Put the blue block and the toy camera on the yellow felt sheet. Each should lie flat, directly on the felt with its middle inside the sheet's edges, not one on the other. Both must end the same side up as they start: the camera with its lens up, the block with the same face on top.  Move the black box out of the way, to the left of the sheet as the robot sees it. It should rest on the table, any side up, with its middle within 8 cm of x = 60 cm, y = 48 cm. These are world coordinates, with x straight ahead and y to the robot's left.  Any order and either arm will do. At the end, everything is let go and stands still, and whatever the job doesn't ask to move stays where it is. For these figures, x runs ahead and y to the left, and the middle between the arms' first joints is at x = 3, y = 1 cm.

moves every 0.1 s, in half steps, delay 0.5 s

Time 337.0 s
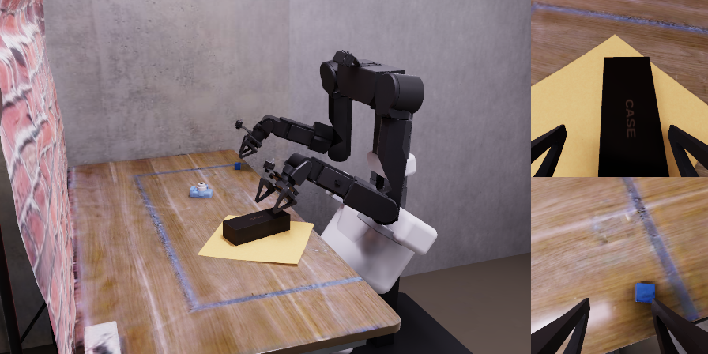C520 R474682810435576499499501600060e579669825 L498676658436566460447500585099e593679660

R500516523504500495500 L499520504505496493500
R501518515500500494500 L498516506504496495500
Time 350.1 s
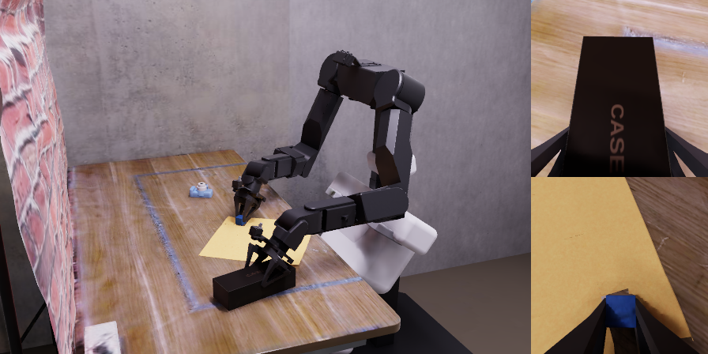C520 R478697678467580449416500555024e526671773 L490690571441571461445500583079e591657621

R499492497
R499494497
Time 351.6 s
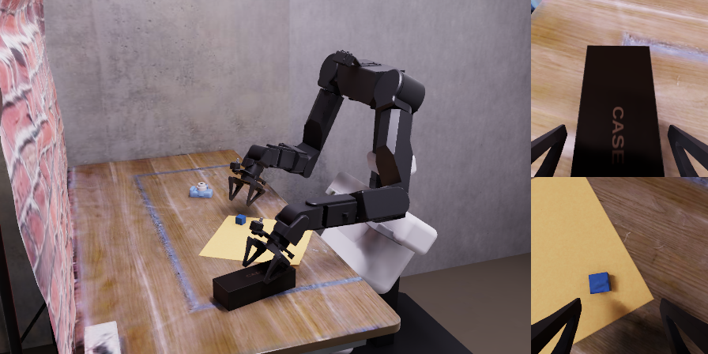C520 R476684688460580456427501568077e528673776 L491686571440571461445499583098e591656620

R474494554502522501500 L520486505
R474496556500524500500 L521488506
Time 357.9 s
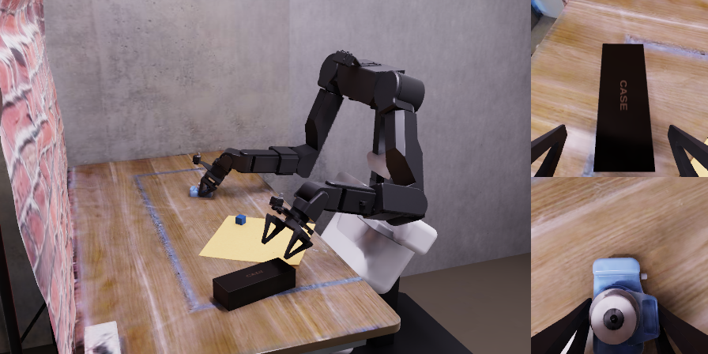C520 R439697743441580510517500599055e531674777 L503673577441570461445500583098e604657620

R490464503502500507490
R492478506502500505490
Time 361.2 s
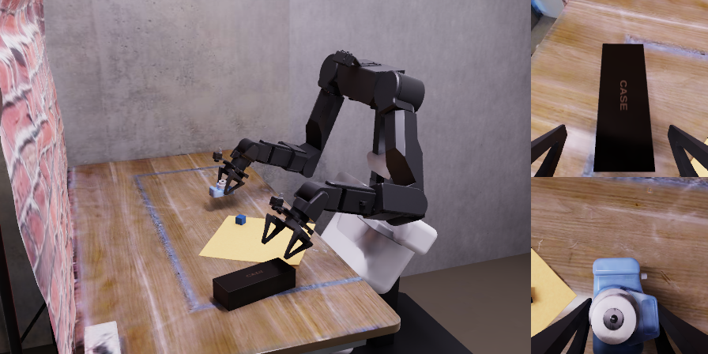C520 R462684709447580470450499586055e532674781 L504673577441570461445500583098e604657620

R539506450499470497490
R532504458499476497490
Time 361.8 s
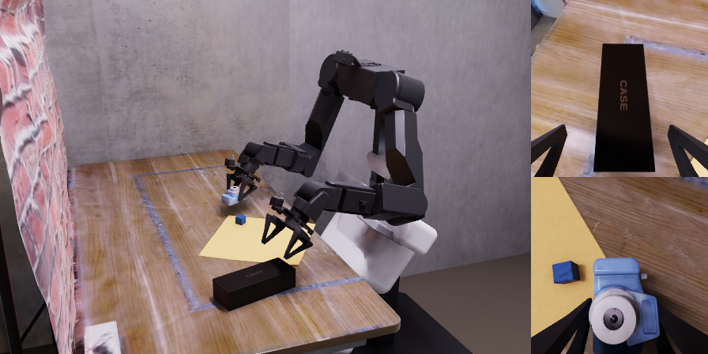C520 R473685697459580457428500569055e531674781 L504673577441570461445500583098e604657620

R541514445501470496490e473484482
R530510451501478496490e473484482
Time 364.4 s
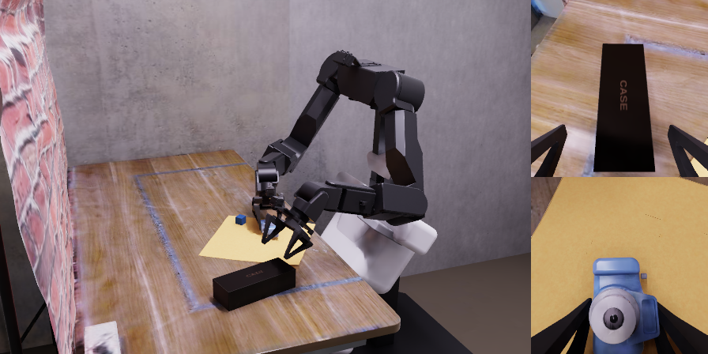C520 R503696657505580440400499491055e513661763 L504673577441570461445500583098e604657620

R505504493
R505502493
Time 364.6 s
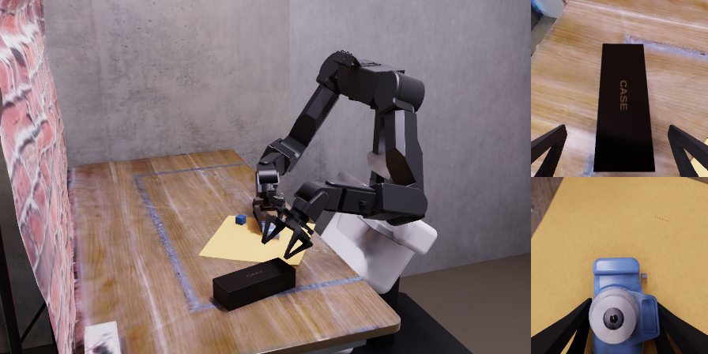C520 R503696657505580440400499490055e512661763 L504673577441570461445500583098e604657620

R504502495
hold
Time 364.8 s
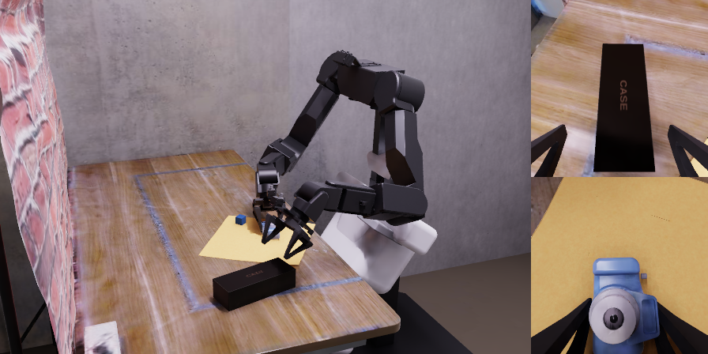C520 R503697657505580441400499491055e512661763 L504673577441570461445500583098e604657620

hold
hold
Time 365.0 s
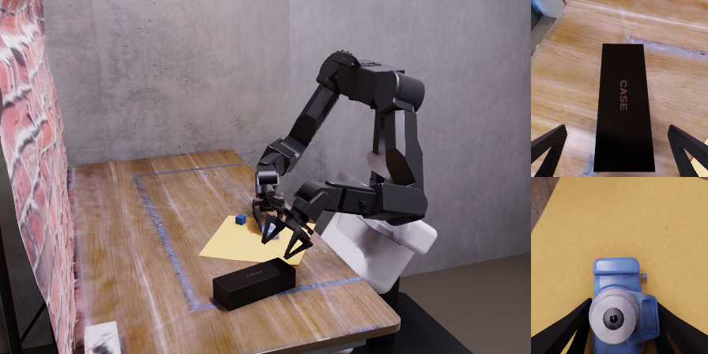C520 R503697657505580441400500491055e512661763 L504673577441570461445500583098e604657620

R502500501500500500531
R501500503500500500531
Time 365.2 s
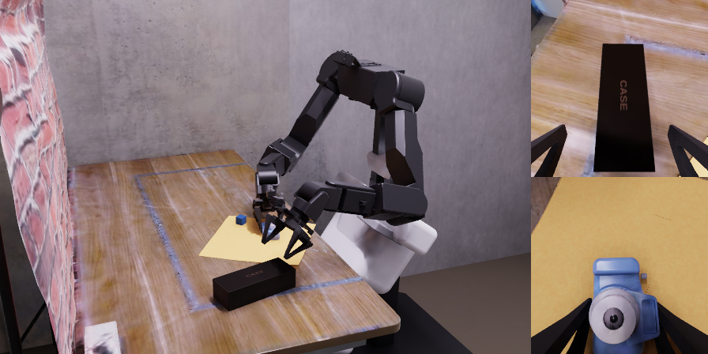C520 R503697656506580441400500491055e513660762 L504673577441570461445500583098e604657620

R502500501500500500528
R502500501500500500509
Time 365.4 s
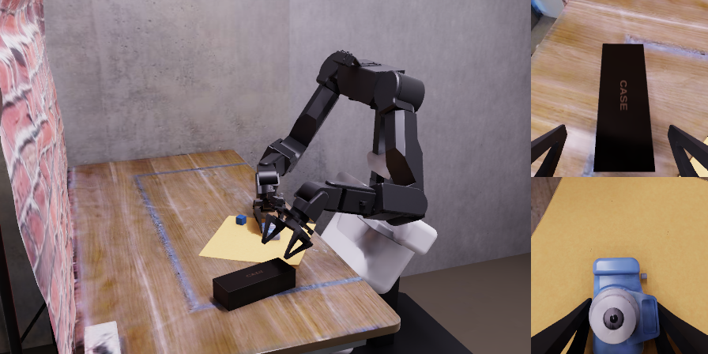C520 R503697656506580441400500491055e513661762 L504673577441570461445500583098e604657620

hold
hold
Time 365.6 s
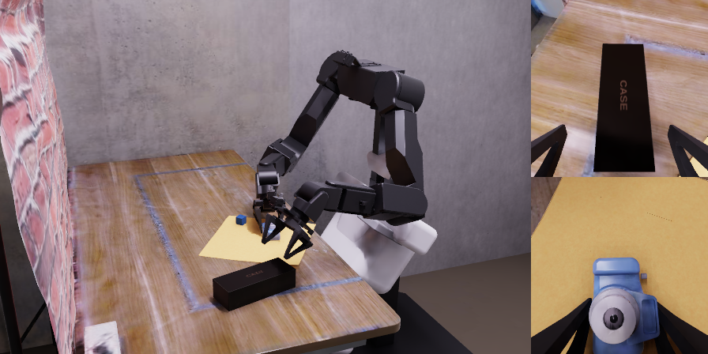C520 R503697656506580441400500491056e513661762 L504673577441570461445500583098e604657620

hold
R499478508
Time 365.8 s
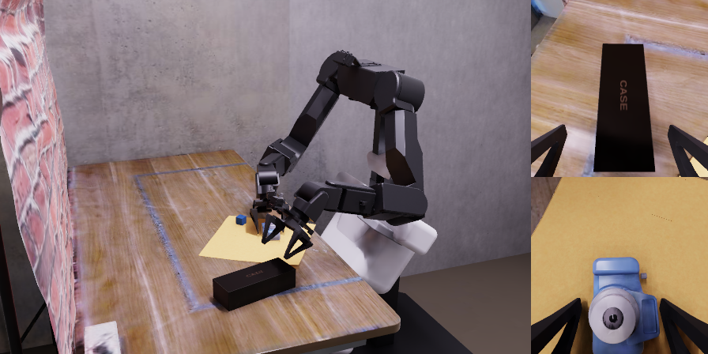C520 R503697656506580441400500491080e513661762 L504673577441570461445500583098e604657620

R498456516
R496418528
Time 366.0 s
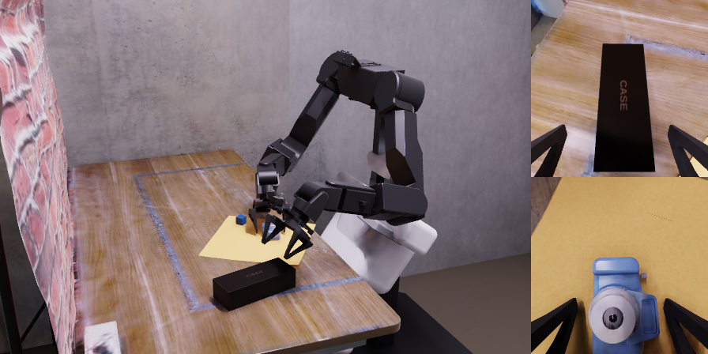C520 R503697656506580441400500491085e513661762 L504673577441570461445500583098e604657620

R488394540495500502500
R479404558494502504500
R475416563494502506500
R479438558494500504500
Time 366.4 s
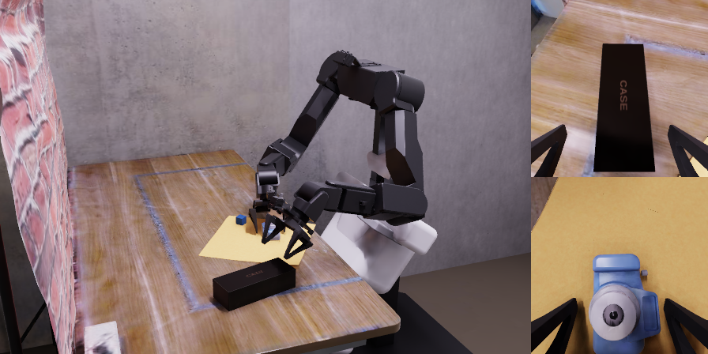C520 R504696657506581442400501491085e513661762 L504673577441570461445500583098e604657620

R482456551496502505500e475482553
R487474531e479484535
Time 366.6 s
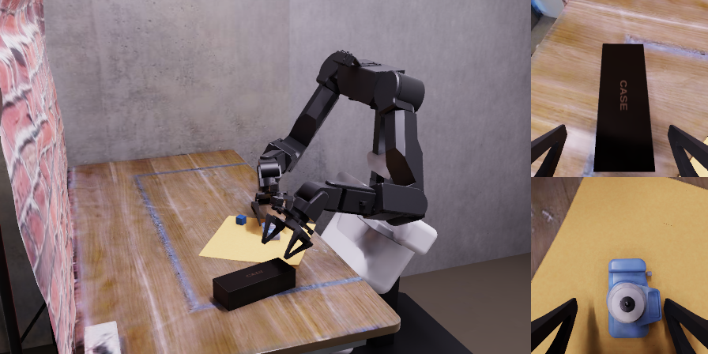C520 R505689659508581443401503490085e512660763 L504673577441570461445500583098e604657620

R489486519500498506500
R497492508
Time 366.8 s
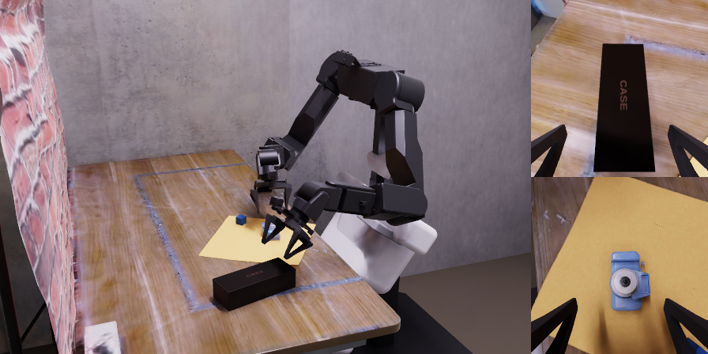C520 R505681664508581442401503490085e511660767 L504673577441570461445500583098e604657620

R498494506
R495494507
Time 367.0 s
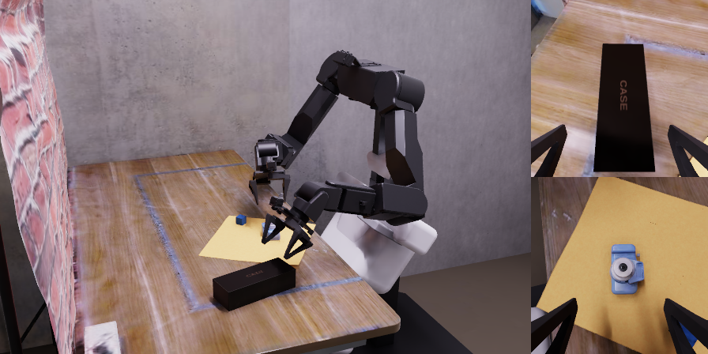C520 R503676668508580441400503490085e510660772 L504673577441570461445500583098e604657620

R496494505
R495496507
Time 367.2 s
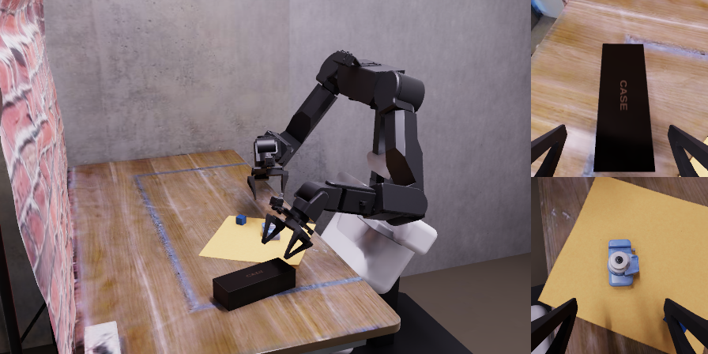C520 R502674671506580440400502491085e508658774 L504673577441570461445500583098e604657620

R496498505
R496500505
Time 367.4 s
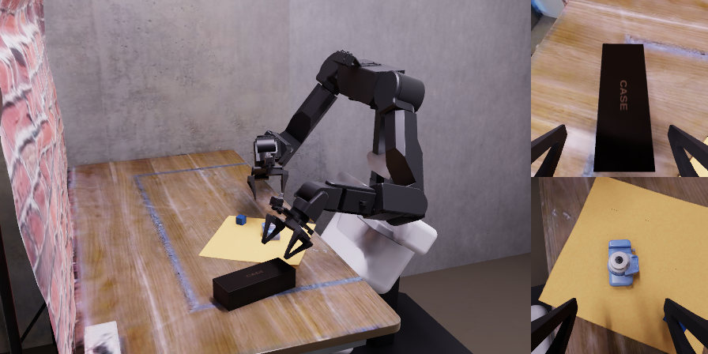C520 R502674671507580440400502491085e508658775 L504673577441570461445500583098e604657620

hold
hold
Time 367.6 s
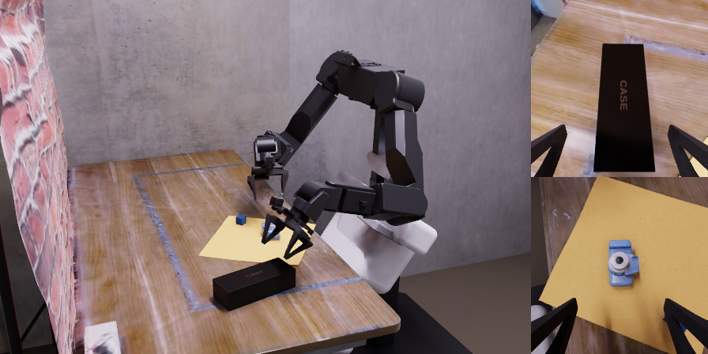C520 R502674671507580440400502491085e508658775 L504673577441570461445500583098e604657620

hold
hold
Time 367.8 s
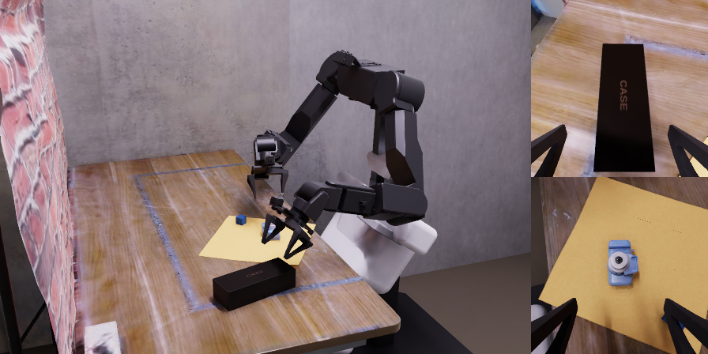C520 R502674671506580440400501491085e508658775 L504673577441570461445500583098e604657620

hold
hold
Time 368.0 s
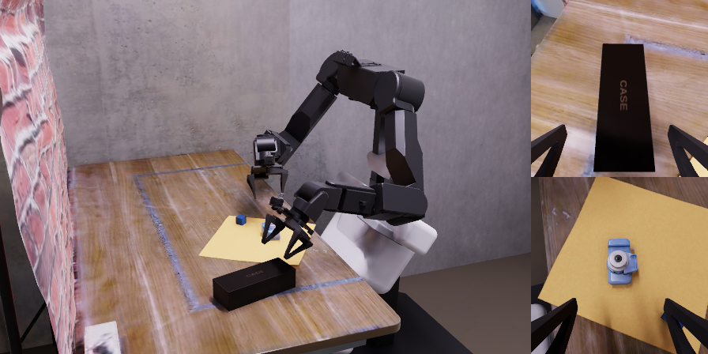C520 R502674672506580440400501491085e508658775 L504673577441570461445500583098e604657620

hold
hold
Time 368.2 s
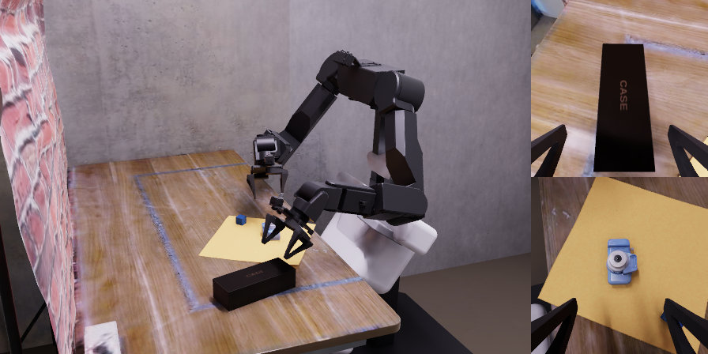C520 R502674672506580440400501491085e508658775 L504673577441570461445500583098e604657620

hold
hold
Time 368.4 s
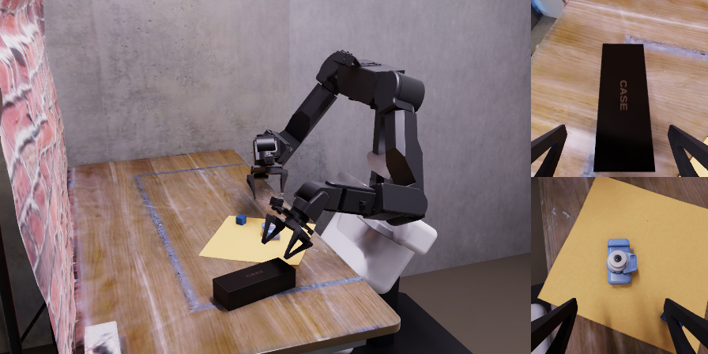C520 R502674672506580440400501491085e508658775 L504673577441570461445500583098e604657620

hold
hold
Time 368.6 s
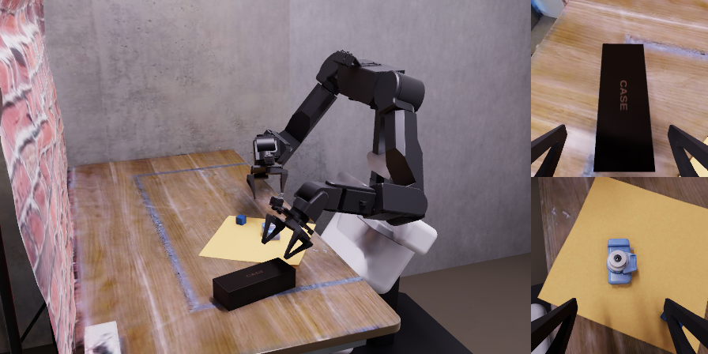C520 R502674672506580440400501491085e508658775 L504673577441570461445500583098e604657620

hold
hold
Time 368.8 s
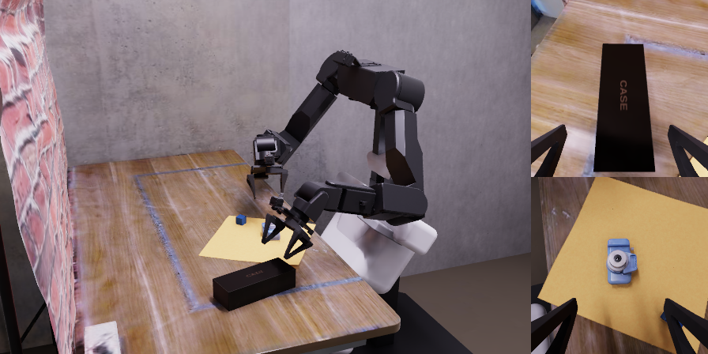C520 R502674672506580440400501491085e508658775 L504673577441570461445500583098e604657620

done
